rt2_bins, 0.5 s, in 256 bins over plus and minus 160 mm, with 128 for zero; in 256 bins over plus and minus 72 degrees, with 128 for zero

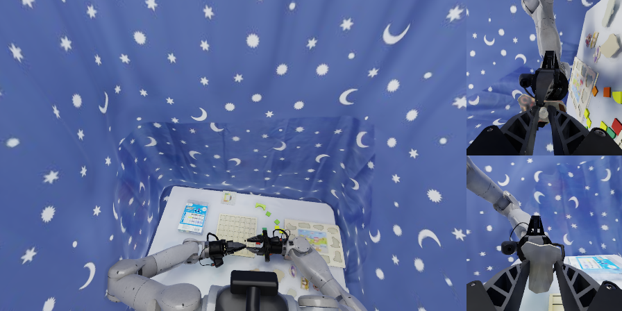R 297 -12 158, -3 99 12, 100 4 -8, 30. L 293 11 159, 12 -99 3, -9 -4 -100, 10. Camera -58 62 1242, 64 2 -77, 5 -100 2

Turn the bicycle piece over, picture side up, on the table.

0 121 116 119 114 125 131 125 117 153 118 146 129 127 246
